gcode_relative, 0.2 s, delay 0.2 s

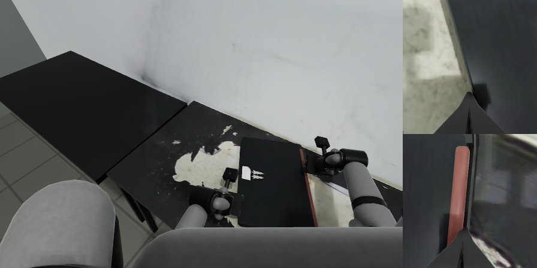R 522 -362 18, 51 14 -85, -10 -97 -22, 0. L 370 -57 20, 33 -47 -82, -42 -85 32, 0. Base. Camera 64 60 708, 68 0 -73, 0 -100 -1

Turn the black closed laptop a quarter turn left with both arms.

T1 G91 G1 X1.6 Y-6.9 Z1.3 A-1.0 B0.1 C0.6 S0.0
T2 G91 G1 X-8.5 Y-2.4 Z-0.2 A-0.1 B0.7 C-0.4 S0.0
